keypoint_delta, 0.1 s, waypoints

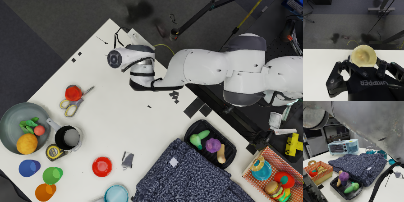R -37 1200 397, 29 89 34, 74 1 -67, 88. Camera 1215, 0 99 14, 100 0 0

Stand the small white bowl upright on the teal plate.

R505492509500503500505500492
